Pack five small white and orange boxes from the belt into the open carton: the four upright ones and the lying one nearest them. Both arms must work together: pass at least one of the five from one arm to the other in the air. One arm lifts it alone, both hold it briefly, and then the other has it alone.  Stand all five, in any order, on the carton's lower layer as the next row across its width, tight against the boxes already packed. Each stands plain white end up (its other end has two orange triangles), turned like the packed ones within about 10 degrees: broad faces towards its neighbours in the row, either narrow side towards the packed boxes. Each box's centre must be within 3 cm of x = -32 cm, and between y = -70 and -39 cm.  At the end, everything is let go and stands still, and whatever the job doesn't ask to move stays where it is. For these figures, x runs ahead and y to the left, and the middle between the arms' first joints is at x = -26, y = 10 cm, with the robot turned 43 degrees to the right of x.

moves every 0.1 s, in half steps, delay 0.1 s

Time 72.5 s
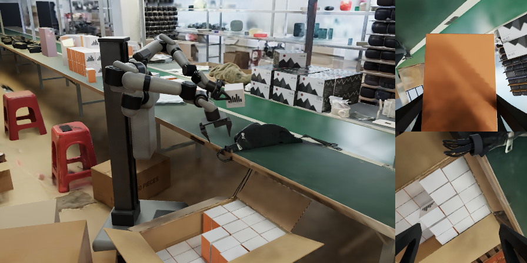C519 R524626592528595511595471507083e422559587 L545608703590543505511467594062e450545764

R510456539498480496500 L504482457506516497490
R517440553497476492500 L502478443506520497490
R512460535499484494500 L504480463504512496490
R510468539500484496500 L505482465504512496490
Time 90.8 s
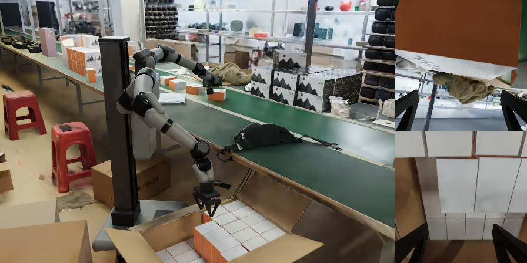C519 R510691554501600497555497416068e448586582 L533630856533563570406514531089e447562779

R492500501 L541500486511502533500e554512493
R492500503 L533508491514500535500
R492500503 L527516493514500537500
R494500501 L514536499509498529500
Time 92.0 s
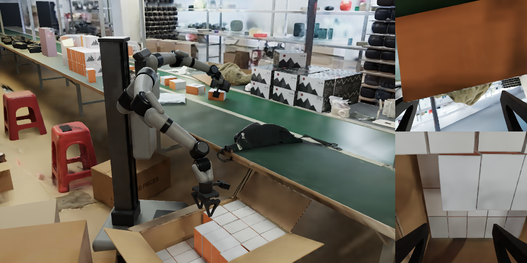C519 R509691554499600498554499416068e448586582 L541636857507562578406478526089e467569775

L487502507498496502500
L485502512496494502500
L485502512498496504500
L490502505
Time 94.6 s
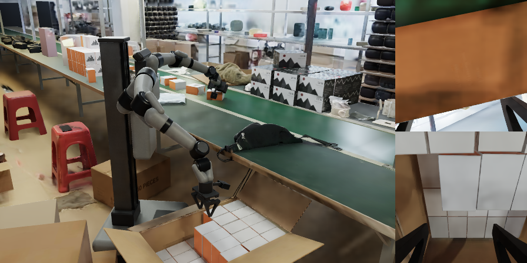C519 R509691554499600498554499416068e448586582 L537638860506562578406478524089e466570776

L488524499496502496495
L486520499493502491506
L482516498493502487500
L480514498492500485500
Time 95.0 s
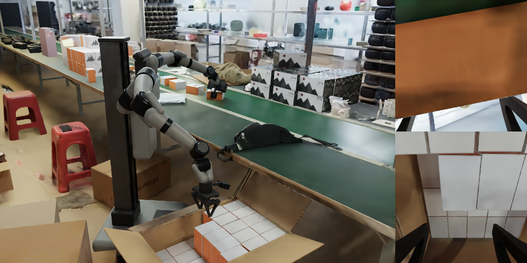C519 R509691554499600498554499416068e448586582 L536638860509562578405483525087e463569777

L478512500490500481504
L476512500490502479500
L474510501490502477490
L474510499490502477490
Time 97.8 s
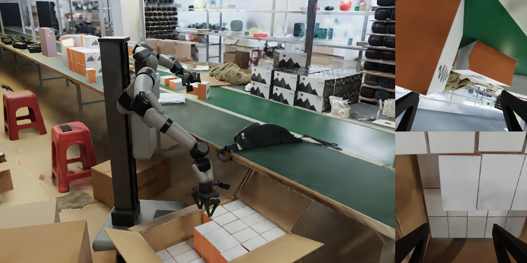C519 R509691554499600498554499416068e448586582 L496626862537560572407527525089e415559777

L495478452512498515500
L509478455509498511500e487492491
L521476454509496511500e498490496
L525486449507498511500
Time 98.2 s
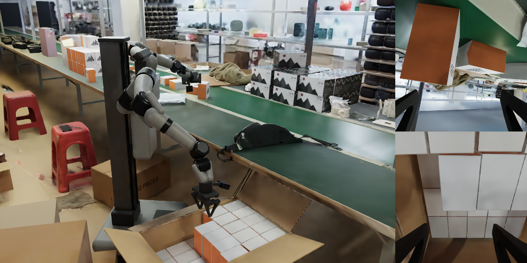C519 R509691554499600498554499416068e448586582 L496622850528559576404514525089e409558775

L515496466505500508500
L522500478507500505500
L524504481507498505500
L530508477505502506500
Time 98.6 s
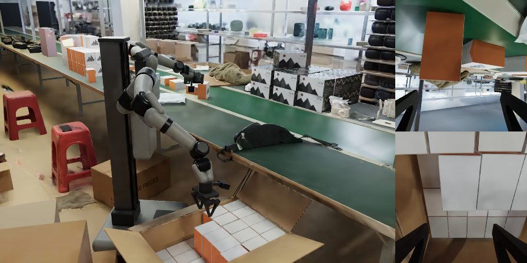C519 R509691554499600498554499416068e448586582 L499622844522558579403505523089e410558775

L524508483502502504500
L519504490502500502500
L515502492
L510504499502500500500
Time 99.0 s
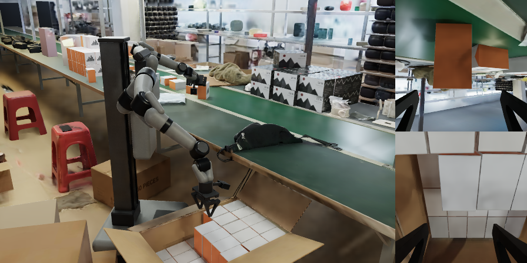C519 R509691554499600498554499416068e448586582 L503624841520558579403501524089e414558776

L509504505
L509506509
L505506512
L505502508
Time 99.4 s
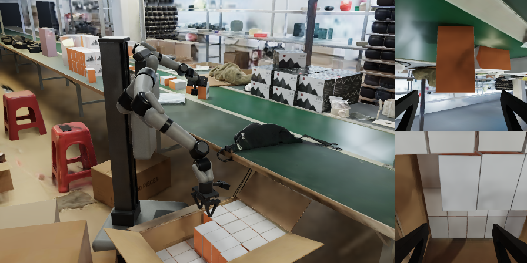C519 R509691554499600498554499416068e448586582 L504626842519558579403500524089e416558777

L508498503
L508496501
L508494501
L506494501
L506496501
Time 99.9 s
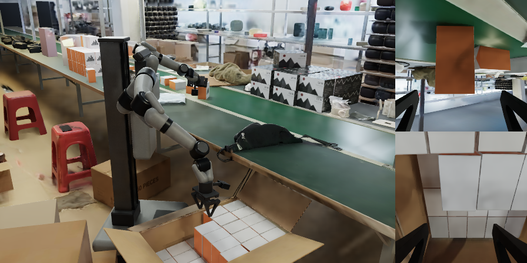C519 R509691554499600498554499416068e448586582 L504626842519557580403500524089e416558777

L504496502
L502498502
hold
hold
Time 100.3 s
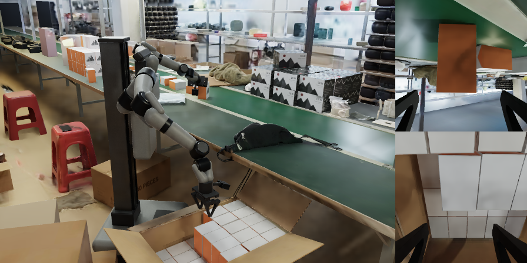C519 R509691554499600498554499416068e448586582 L504626842520557580403501524089e417558777

L505504508
L506510516
L509522529
L512532539500502500500
L512538543
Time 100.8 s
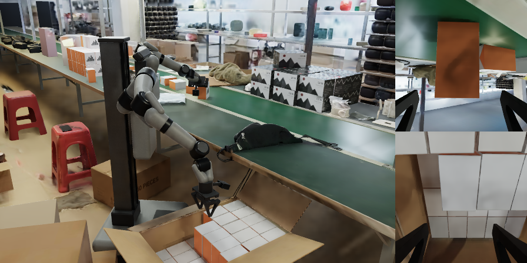C519 R509691554499600498554499416068e448586582 L506628847521556580403501525089e421558778

L514540543
L514540543498502502500
L516536543
L513526531
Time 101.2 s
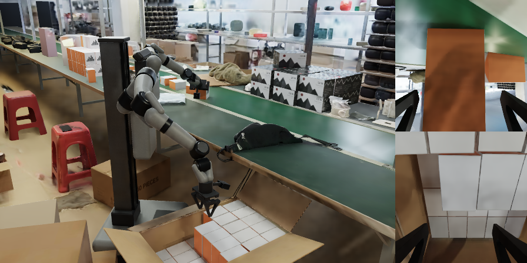C519 R509691554499600498554499416068e448586582 L508635857522556580403501525089e430560781

L510524517
L507514505498502502460
L502506500500502502460
L500502498498502500460
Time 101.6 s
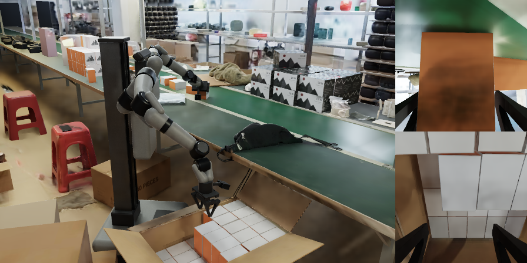C519 R509691554499600498554499416068e448586582 L510638861522556580403501526069e435562782

L498504498498500500460
L500504498498502502460
L498502500500500502460
L500490496
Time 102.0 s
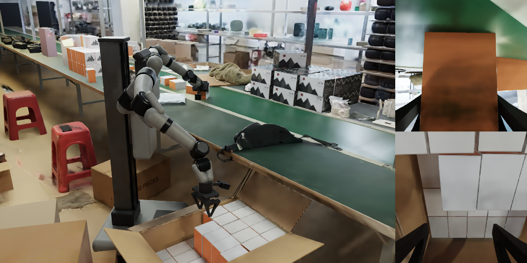C519 R509691554499600498554499416068e448586582 L510638861522556580404501526062e434562782

L499480494
L504460476500506500490
L506438463502510500490
L503436474504506498490
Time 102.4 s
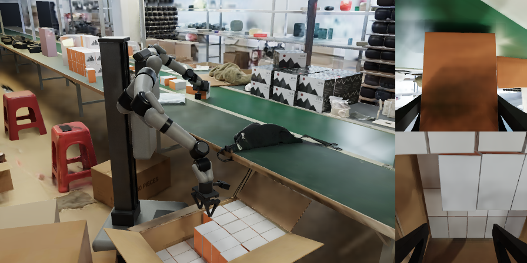C519 R509691554499600498554499416068e448586582 L511635856524558578405499530062e431561781

L503448468506508497490
L507460449508514499490
L512462436508518499490
L503474466504508500490
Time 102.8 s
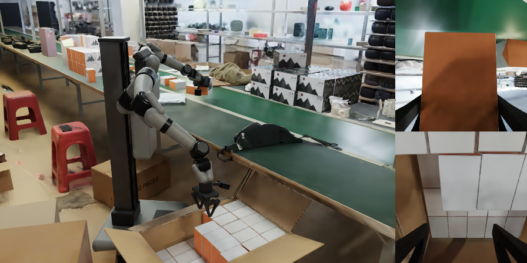C519 R509691554499600498554499416068e448586582 L514626846533555577408500540062e423558779

L499480466504508500490
L501480450506512501490
L509478431506516501490
L506482461506508499490
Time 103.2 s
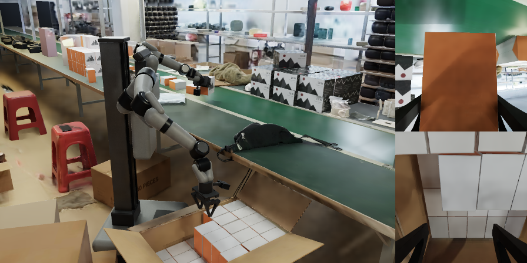C519 R509691554499600498554499416068e448586582 L516624835540554574413497548062e417558778

R500492504500498500516 L502482464506508499490
R503484508500494498516 L503482449508514499490
R503480510500492498509 L511482431506518499490
R500488504 L506486461504510500490
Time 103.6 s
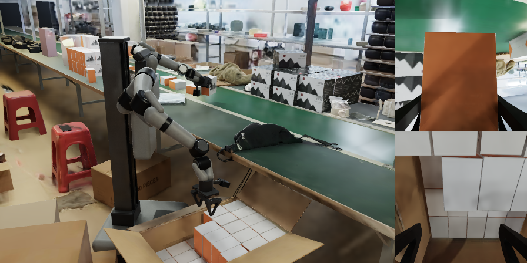C519 R509690556500600498556498417082e447584582 L518622824547551572418496557062e413558776

R503476512500488498500 L504484463506510499490
R506460521502480496500 L505482449508514499490
R513446525501478492500 L513480428508518499490
R509462509497488494500 L506486459506510499490
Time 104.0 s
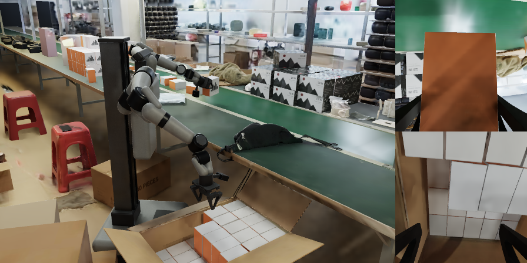C519 R510684559502600498564497423083e444580582 L520620812555549568425493566062e410559775

R503466514500486496500 L502486462506510499490
R504458522500480496500 L505484449508514499490
R509446527499476494500 L511482429506518499490
R511460513497486494500 L508486459504510500490
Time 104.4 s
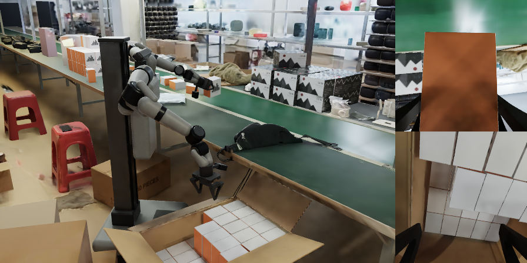C519 R511676563506600498573494432083e440575582 L521619801561548563432491573062e408559775

R505464514500486496500 L506484463506510499490
R504458522500478496500 L507484447508516499490
R507446527499476494500 L513480428508520499490
R508462515499486494500 L508486459506512499490e490518505
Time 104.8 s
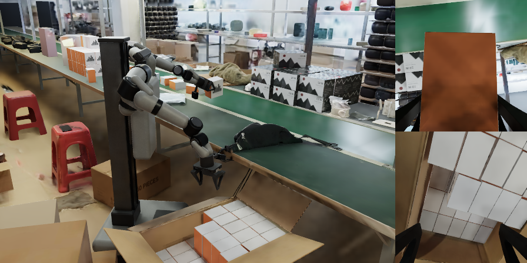C519 R513667567510599499581491442083e435570583 L523617790568547557441488580062e407560774

R503466514500486496500 L508486459506512497490e492520505
R504460520500478496500 L512478444508516497490
R509448527499474494500 L520470424510522495490
R507462513497486494500 L513480452508514497490
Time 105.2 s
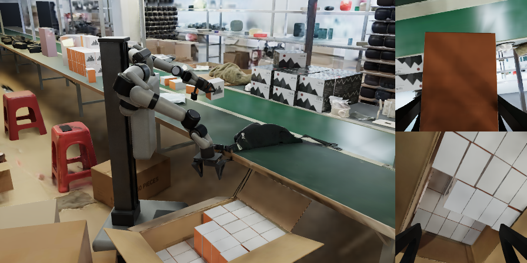C519 R515659571514599500588488453083e431567584 L524617779573546551450485585062e406562775

R506464516499486494500 L510484457506512499490
R506458521499480494500 L510484445508516499490
R509446527499476494500 L516478424508522497490e513512511
R508464515498484496500 L511482453506514497490e507514509
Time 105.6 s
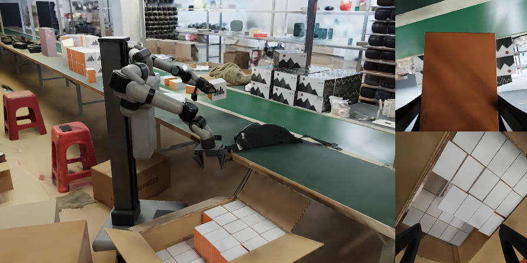C519 R516651575518598502592484465083e427564585 L526615767578545543461482590062e408562776

R508466517498484496500 L514478456508512497490
R509456527499480494500 L517476446510516497490
R515442533499476492500 L517478428508522497490
R510460517497484494500 L511480451506516497490
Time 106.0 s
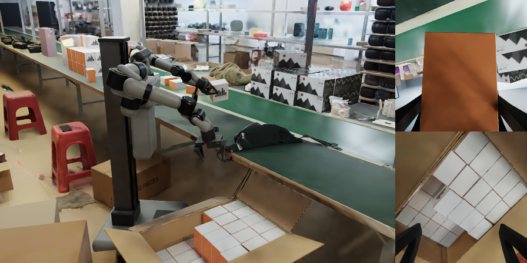C519 R517644580521598505596481477083e424562586 L528614756582545535471479593062e411563777

R510462519497484494500 L511480455506514497490
R511456529499480494500 L514480436508518497490
R516442537499476492500 L516478418508524497490
R510460521497484494500 L511484449506516497490
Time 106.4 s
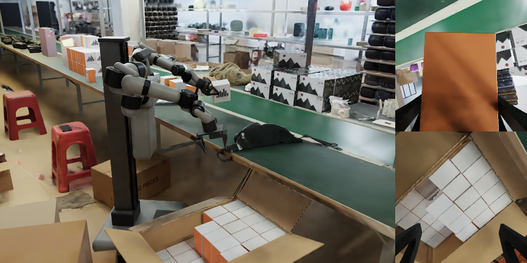C519 R520635585524597507597476490083e422560587 L530612745586544527483476595062e416561778

R510464523498484496500 L511484455506514497490
R511456533499480494500 L512484438508518497490
R520442542499476490500 L514482420508524499490
R511462529497484494500 L507488447504514500490e522478484
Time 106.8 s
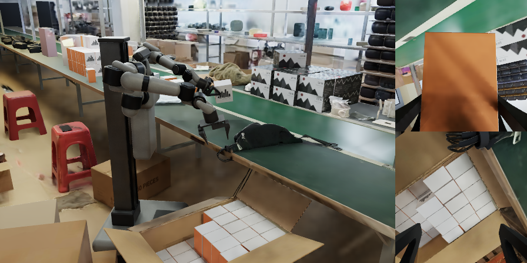C519 R522627591528596510596472503083e421559587 L533609734589542518494472596062e422559778

R511466531498484496500 L509488451504514498490e522472480
R514458543500478496500 L516472438507518493490
R523444552499474492500 L526452417507524489490
R516464537499484494500 L513478446504516496490
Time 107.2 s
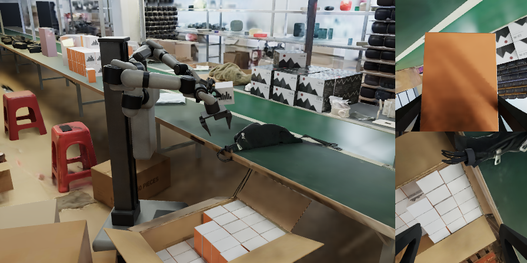C519 R525619597530595512594468515083e421558588 L534609722590543509506468595062e429555776

R514470537500484496500 L509490453504514500490
R517460549500478496500 L514486442504516500490
R524446560499474492500 L514482422506522499490e545468469
R514466539500484496500 L507492449504514500490e525474473
